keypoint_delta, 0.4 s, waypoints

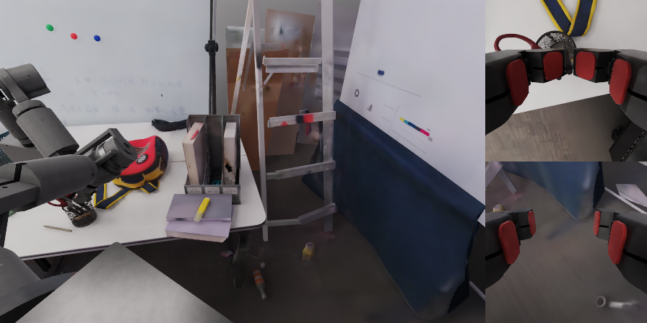R 682 946 279, 40 65 65, 85 0 -53, 106. L -610 600 619, -10 97 23, 98 14 -16, 2. Base. Head 31 35. Camera 731, 0 57 82, 100 0 0

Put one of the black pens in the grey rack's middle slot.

R500500500500501500500500500 L504410471495498500504500499 E499500
